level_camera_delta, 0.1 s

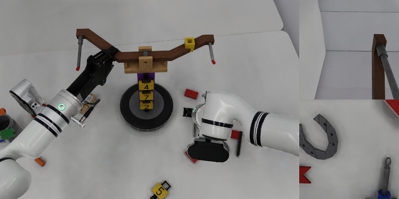R 140 781 364, 4 89 46, -99 -1 11, 32. L -85 530 393, 56 0 83, 0 -100 0, 14. Camera 799, 0 89 46, 100 0 0

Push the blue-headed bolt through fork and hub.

R498500500500500500474 L500500500500500500486
